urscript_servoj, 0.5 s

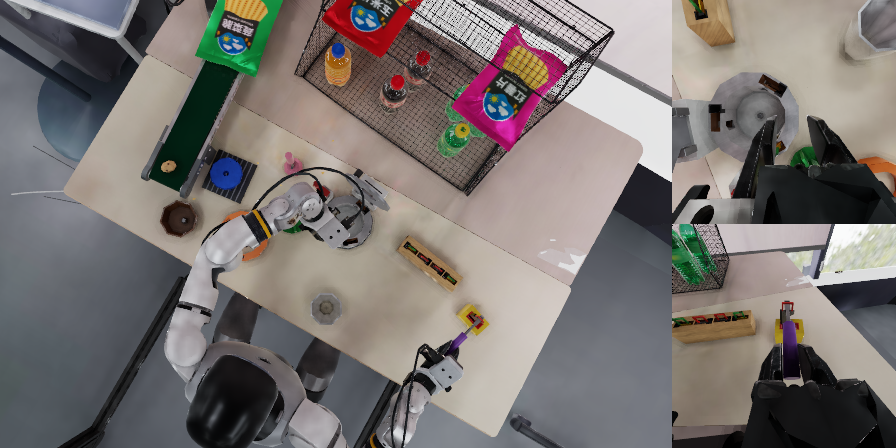R joints 22 -40 -38 -35 64 49 -18, 240 -345 107, 81 -28 -52, -33 -94 0, 16. L joints -82 27 -69 47 -18 6 -79, 337 12 74, -16 -44 -88, -94 35 0, 33. Camera 263 -42 1268, 8 4 -100, 47 -88 0
servoj([0.3878, -0.6991, -0.6618, -0.6105, 1.1088, 0.8583, -0.3114]) # right
rq_move(206) # right
servoj([-1.4282, 0.4702, -1.2039, 0.8230, -0.3221, 0.0961, -1.3703]) # left
rq_move(153) # left

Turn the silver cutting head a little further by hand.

servoj([0.3908, -0.6972, -0.6655, -0.6095, 1.1045, 0.8582, -0.3195]) # right
rq_move(255) # right
rq_move(151) # left
